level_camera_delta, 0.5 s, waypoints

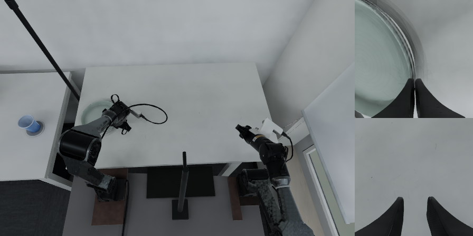R 287 799 365, -9 74 67, 82 44 -37, 23. L -287 902 445, -36 92 18, 79 40 -47, 0. Camera 952, 1 88 47, 100 -1 0

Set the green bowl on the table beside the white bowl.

R500500500500500500502 L495507502500500500500
